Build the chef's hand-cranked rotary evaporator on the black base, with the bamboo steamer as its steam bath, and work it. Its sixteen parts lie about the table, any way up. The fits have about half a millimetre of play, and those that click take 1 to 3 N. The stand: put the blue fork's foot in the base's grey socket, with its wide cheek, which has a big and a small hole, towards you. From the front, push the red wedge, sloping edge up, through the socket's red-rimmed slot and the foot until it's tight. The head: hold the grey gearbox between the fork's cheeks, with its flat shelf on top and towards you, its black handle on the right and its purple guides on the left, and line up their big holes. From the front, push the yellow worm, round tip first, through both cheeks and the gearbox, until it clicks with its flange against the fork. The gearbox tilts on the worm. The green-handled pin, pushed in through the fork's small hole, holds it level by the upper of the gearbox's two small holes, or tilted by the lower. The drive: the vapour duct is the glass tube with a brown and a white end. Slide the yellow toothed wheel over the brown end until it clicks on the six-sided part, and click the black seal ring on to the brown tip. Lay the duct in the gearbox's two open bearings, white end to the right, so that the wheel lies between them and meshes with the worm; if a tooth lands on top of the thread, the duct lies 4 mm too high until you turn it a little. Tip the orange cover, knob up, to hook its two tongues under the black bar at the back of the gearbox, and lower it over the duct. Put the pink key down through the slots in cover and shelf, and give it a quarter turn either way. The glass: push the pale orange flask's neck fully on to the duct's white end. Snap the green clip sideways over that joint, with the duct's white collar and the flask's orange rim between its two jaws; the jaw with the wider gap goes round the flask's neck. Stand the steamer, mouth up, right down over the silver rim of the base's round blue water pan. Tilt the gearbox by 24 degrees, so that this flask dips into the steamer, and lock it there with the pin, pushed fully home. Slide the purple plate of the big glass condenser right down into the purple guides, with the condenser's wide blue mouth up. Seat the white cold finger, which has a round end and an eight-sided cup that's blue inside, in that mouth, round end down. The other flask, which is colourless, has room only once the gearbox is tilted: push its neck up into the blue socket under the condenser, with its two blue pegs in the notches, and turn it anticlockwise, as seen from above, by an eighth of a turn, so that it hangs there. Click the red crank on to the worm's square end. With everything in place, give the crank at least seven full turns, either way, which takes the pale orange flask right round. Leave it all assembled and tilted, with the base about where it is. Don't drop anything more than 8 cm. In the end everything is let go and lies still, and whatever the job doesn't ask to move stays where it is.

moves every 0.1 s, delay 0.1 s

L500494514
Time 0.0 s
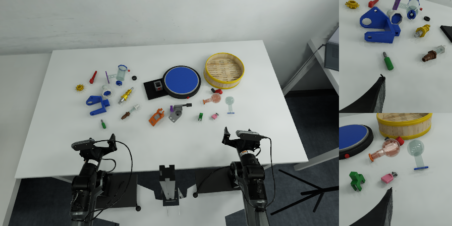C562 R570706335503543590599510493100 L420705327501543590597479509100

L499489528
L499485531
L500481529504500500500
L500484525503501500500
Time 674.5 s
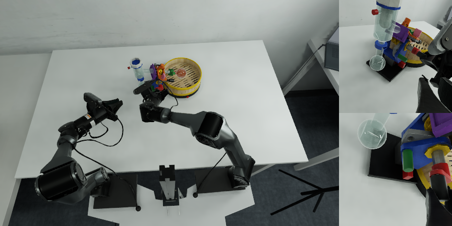C562 R481703383513561578583451525015 L442682359564527572577477440015

R504493501
R504494501
R503495501
R502497500
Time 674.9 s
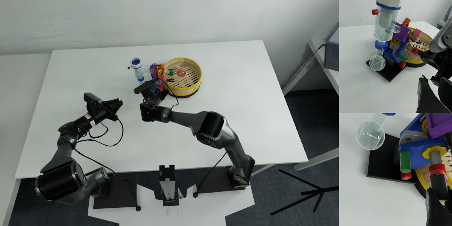C562 R482702383513562578583451525015 L442682359564527572577477440015

R501498500
hold
hold
hold
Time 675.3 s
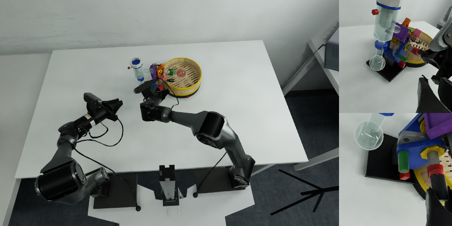C562 R482701383513561578583451525015 L442682359564527572577477440015

R500500500500501500516
R500500500500501500516
R499500500500500500509
R497502500
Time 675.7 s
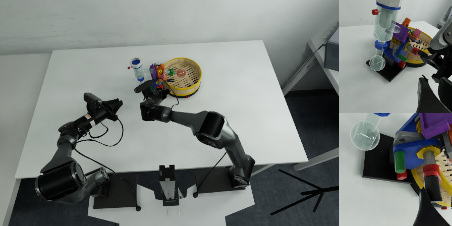C562 R483701384515561578583450523029 L442682359564527572577477440015

R497502499
R497502499
R497502500
R497502500
R498502500
R498501500
hold
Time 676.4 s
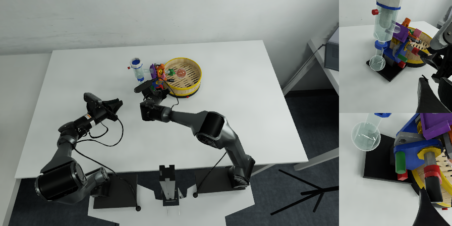C562 R482701384514561578583450524029 L442682359564527572577477440015

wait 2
R498503499
R496505498
R497505498
R498505498
R499504499
R499503499
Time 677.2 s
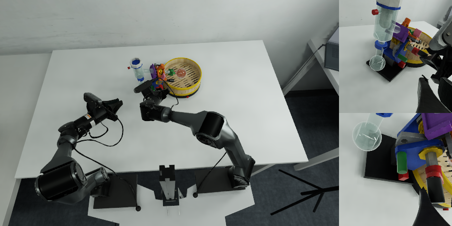C562 R482701384514561578583450524029 L442682359564527572577477440015

R499503499
R499503499
R499503499
hold
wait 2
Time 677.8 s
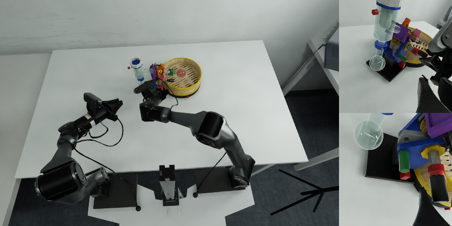C562 R482702383514561578584451524029 L442682359564527572577477440015

hold
R501500500500500500481
R501500500500500500481
R500500500500500500490
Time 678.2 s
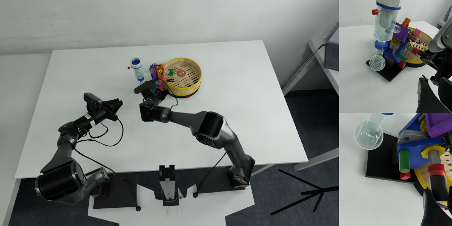C562 R482702383514561578584451524018 L442682359564527572577477440015

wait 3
R510492503501501499506
R520484507501503498500
R527487507
R532491507499502498500
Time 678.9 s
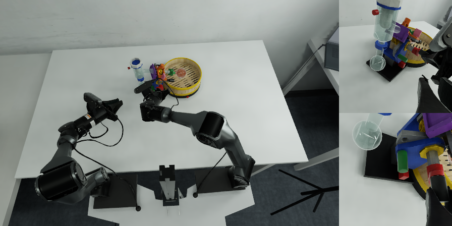C562 R484701384514561578583450524015 L442682359564527572577477440015

R533500508
R533509507499502499500
R529517506499503499500
R527525506498503499500
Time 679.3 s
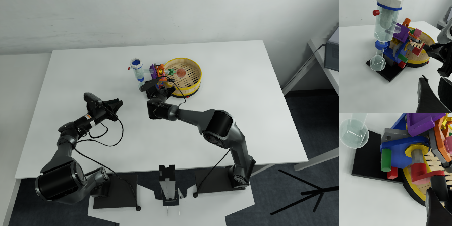C562 R490700385512561579583450526015 L442682359564527572577477440015

R518531503498503499500
R509535500497500500500
R497534498
R489533496498498500500
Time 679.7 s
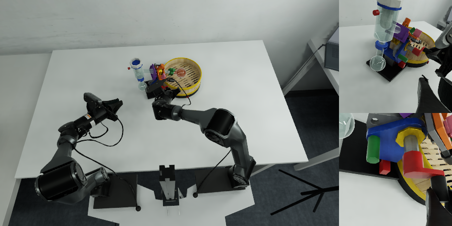C562 R494707387514561578584451524014 L442682359564527572577477440015

R482526495
R478520494500498501500
R474510493
R472503493
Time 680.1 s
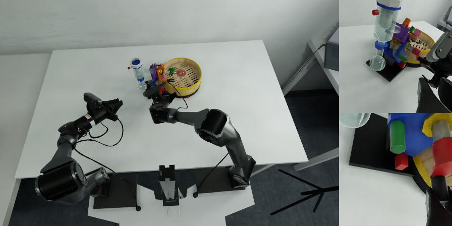C562 R489713386513561578584451524014 L442682359564527572577477440015

R472494493501499500500
R472488493
R474480494
R480474496501498501500
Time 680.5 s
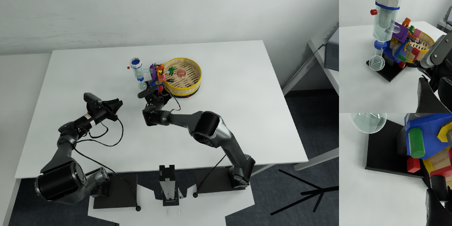C562 R482712384514561578584451523014 L442682359564527572577477440015

R491470499501500500500
R500469501
R509470503500502499500
R516469504
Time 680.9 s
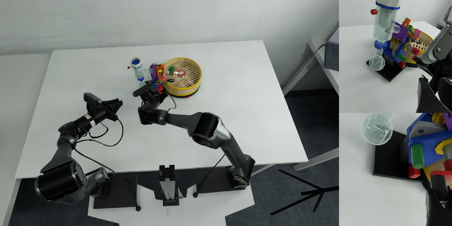C562 R480706383514561578583450524014 L442682359564527572577477440015

R522473505500502499500
R527479506
R531489506499503498500
R533497506499503499500
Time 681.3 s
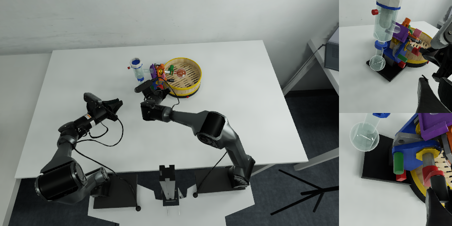C562 R484700384514561578583450524015 L442682359564527572577477440015

R531507506498502499500
R531514506498502499500
R528522505498503499500
R525529504498503499500
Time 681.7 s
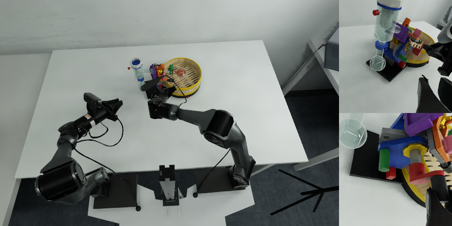C562 R491700386512561579583451525015 L442682359564527572577477440015

R514534502498502499500
R502534498498500500500
R492531496498499500500
R485529495498498500500
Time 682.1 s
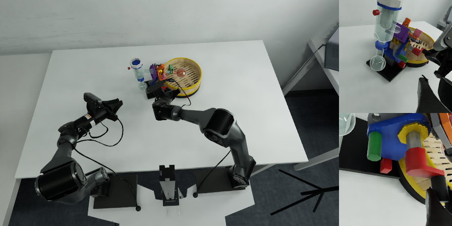C562 R494707387514561578584451524015 L442682359564527572577477440015

R480522494499498501500
R475516494
R472506494500499501500
R471499493501499501500
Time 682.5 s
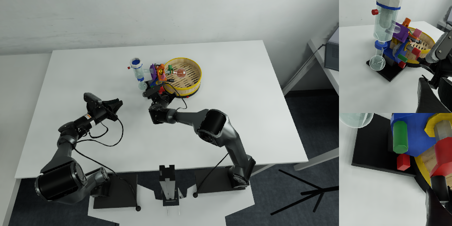C562 R489713386513561578584451524015 L442682359564527572577477440015

R472491493
R473484494
R479476495501498500500
R486472497
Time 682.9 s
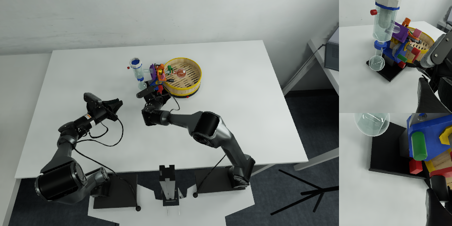C562 R481711383513561578584452523015 L442682359564527572577477440015

R496470500501500499500
R504469502500502499500
R512469504
R519468505501502499500
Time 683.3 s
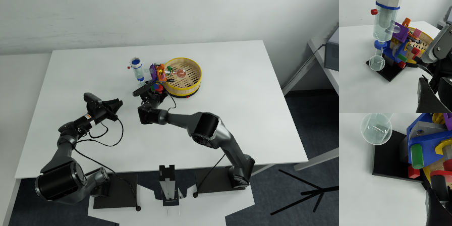C562 R480705383514561578583450524015 L442682359564527572577477440015

R525475505
R530484506499502499500
R532494506
R532502506498502499500
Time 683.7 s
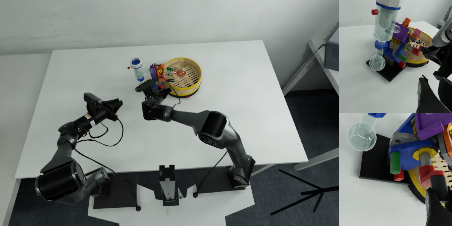C562 R486699385513561578583450525015 L442682359564527572577477440015

R530511506498503499500
R528516505498503498500
R524516504499504498500
R518519503499503499500
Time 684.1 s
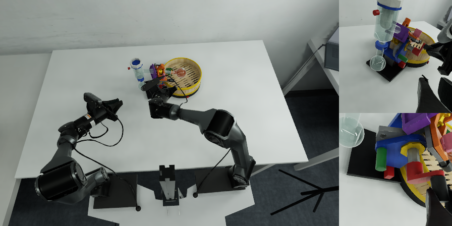C562 R491701386513561578583450525015 L442682359564527572577477440015

R512520502
R508519501
R506516501498501500500
R503516500
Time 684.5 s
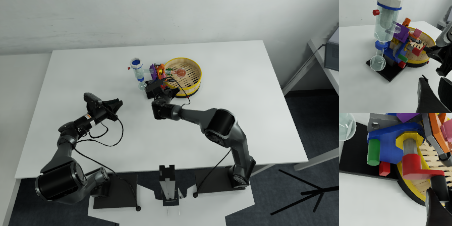C562 R493703387514560578584450524015 L442682359564527572577477440015

R501517500498500500500
R499518499
R497518499499500499500
R497516499
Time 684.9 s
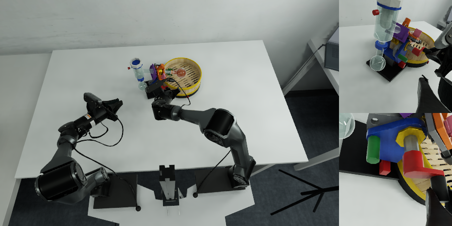C562 R494705387514560579584451522015 L442682359564527572577477440015

R497514499
R499511499
R499509499
R499509499
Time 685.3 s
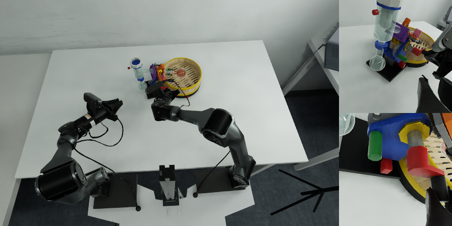C562 R494707387515560578584450522015 L442682359564527572577477440015

R499508499
R499508500
R499506500
R500503499
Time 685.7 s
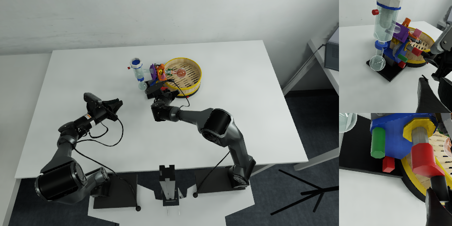C562 R493709387515561578583450523015 L442682359564527572577477440015

hold
hold
R501498500
hold
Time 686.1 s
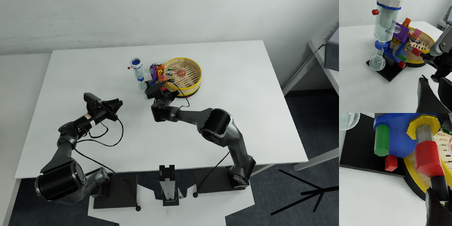C562 R493710387514561578583450524015 L442682359564527572577477440015

hold
R500499500500500500516
R500499500500500500516
R500498500500500500509
R501498500
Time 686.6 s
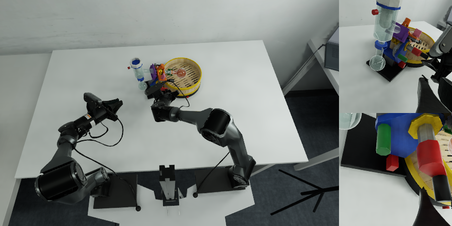C562 R493710387514561578583450524029 L442682359564527572577477440015

R501498500
R501498500
R501498500
R501498501
R501498501
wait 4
R500498500
R500497499
R500497499
R500498500
R500498500
R500497500
R500498500
hold
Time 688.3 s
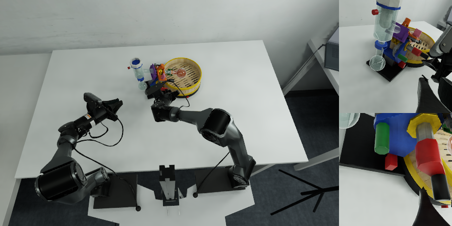C562 R493709386514561578583450524029 L442682359564527572577477440015

hold
hold
hold
R500500500500500500481
R500500500500500500481
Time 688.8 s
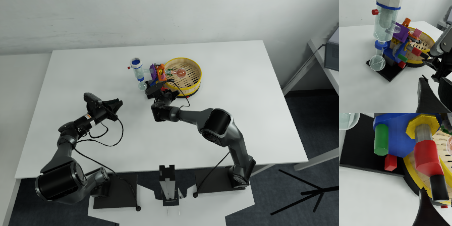C562 R493709386514561578583450524020 L442682359564527572577477440015

R500500500500500500490
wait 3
R492510497499499500506
R485520495499497501500
R477518494500497502500
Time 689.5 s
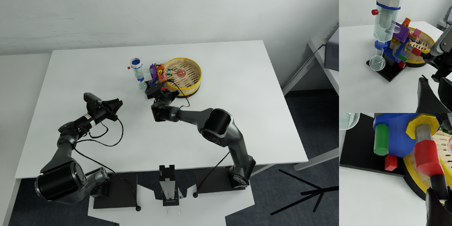C562 R493709386514561578584450524014 L442682359564527572577477440015

R470516493500497502500
R467507493500497501500
R466498493
R470488494501498501500
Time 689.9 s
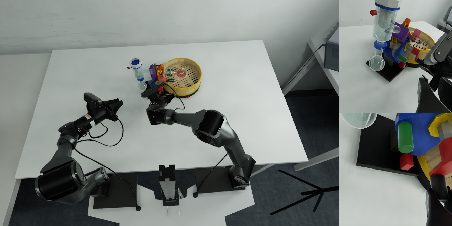C562 R486713384514561578584451523014 L442682359564527572577477440015

R473481495
R482475497502499500500
R491473500
R501474502501501498500
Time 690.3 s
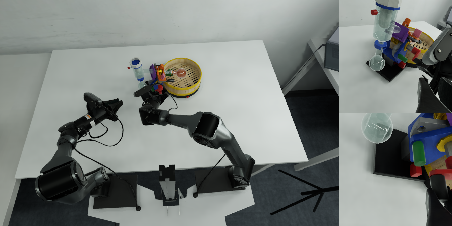C562 R480707383513561578584451524014 L442682359564527572577477440015

R508474504501502498500
R515474506
R519477506500502499500
R524486506
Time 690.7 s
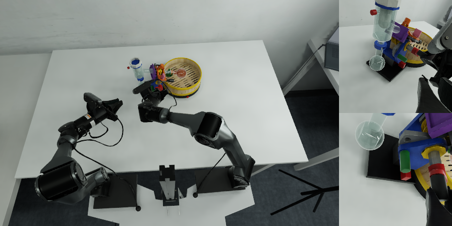C562 R482701383515561578583450523014 L442682359564527572577477440015

R527492506
R527501506499501499500
R526507506
R524515506500501499500
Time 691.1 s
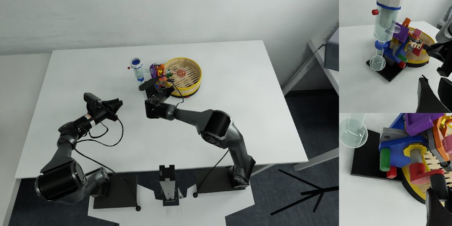C562 R489699385515562577583450525014 L442682359564527572577477440015

R522521505500501500500
R516526504499501500500
R510530503499500500500
R500530500499499501500
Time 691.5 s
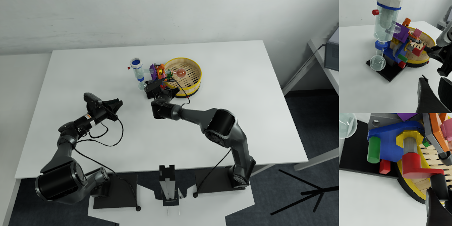C562 R493704386514562577583450525015 L442682359564527572577477440015

R492532497499498501500
R484530496
R478528495499498500500
R473521495500497500500
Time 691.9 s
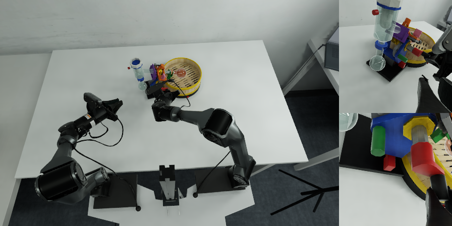C562 R492710386514562577584451524015 L442682359564527572577477440015

R468512494501497501500
R468501494501497501500
R468493494
R471484496502498501500
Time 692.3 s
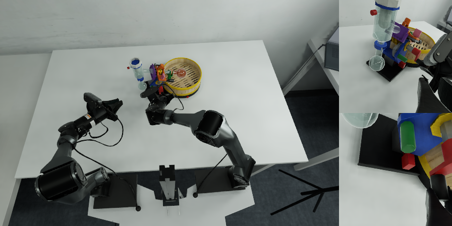C562 R485713384514562577584451523015 L442682359564527572577477440015

R475477497
R486472500502499500500
R496471503502501499500
R505473504501501498500
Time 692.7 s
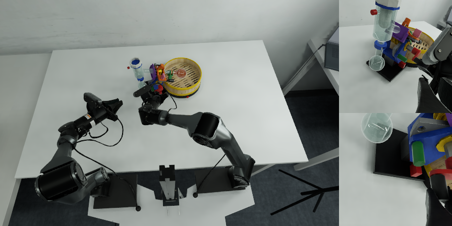C562 R480707383514561578584451524015 L442682359564527572577477440015

R511472505
R516475505501501499500
R522480506
R525490506500501499500
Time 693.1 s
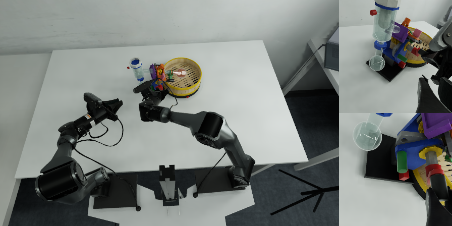C562 R483700384515561578583449523015 L442682359564527572577477440015

R527496507499501499500
R526504506
R526511506
R523518506499501499500
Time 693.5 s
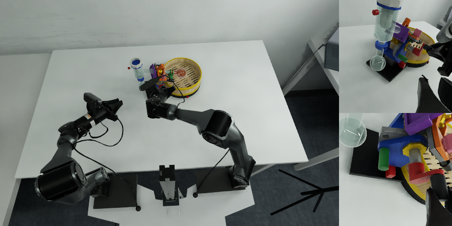C562 R490700385514562577583450525014 L442682359564527572577477440015

R520524505
R511528503499500500500
R504531500
R495531499499499501500
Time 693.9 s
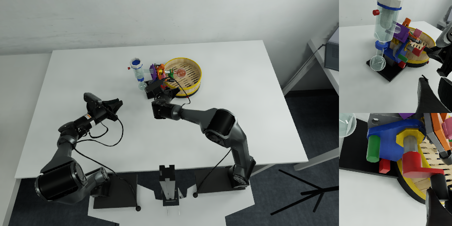C562 R494704386514561578583450525015 L442682359564527572577477440015

R488532498499498501500
R480530496
R475526496500497501500
R470517495500497501500
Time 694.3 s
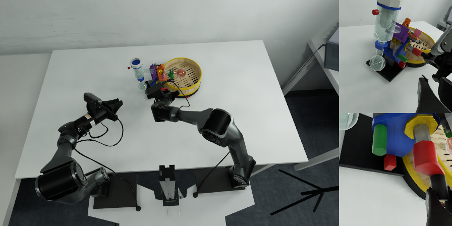C562 R492711386515561578584451523015 L442682359564527572577477440015

R466508495501497501500
R466497495501497501500
R468489495501497501500
R474482497501497501500
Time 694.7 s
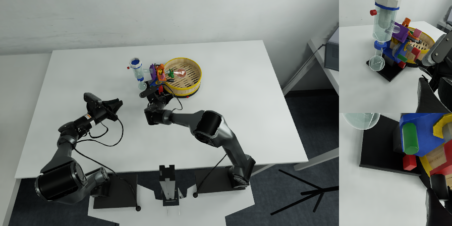C562 R484713384515562577584451523015 L442682359564527572577477440015

R482477498501498500500
R493477501501500499500
R502479503
R503485503
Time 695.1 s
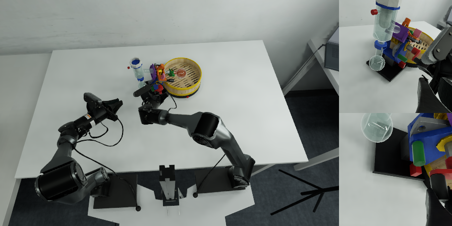C562 R480708383514562577584451524015 L442682359564527572577477440015

R502489502
R501492502
R501494502
R501494502
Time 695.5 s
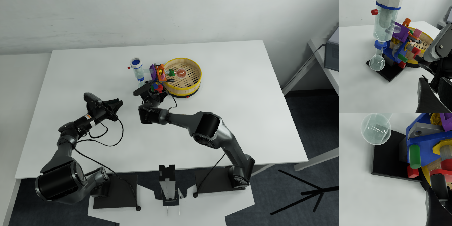C562 R480706383514562578583450525015 L442682359564527572577477440015

R501494502
R501495502
R501496502
R501497502
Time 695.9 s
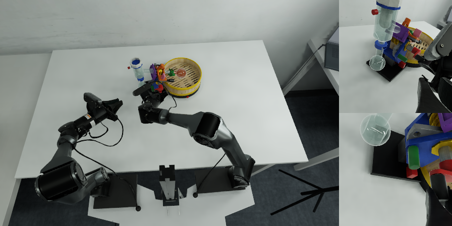C562 R480705383514561578583450525015 L442682359564527572577477440015

R501498502
R500498501
R500499501
R500499501
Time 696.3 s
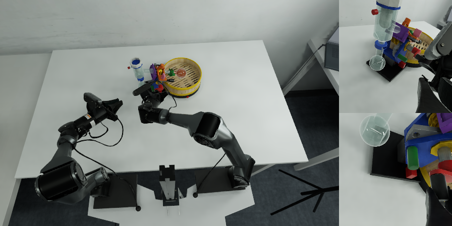C562 R480705383514561578583450524015 L442682359564527572577477440015

hold
hold
R500499501500500500516
R500500501500500500516
R500501500499500499509
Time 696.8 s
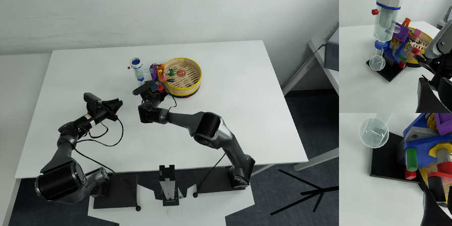C562 R480703384514561578584451523029 L442682359564527572577477440015

R500505498
R499506498
R499507497
R499503489
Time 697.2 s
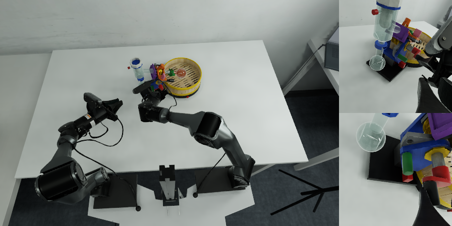C562 R481703384514560579584450523029 L442682359564527572577477440015

R499501483
R500499480
R499497480
R500496483
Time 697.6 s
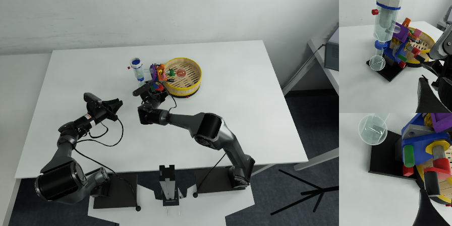C562 R481703380515561578583449524029 L442682359564527572577477440015

R501497486
R501497488
R500498488
R500498488500500502500
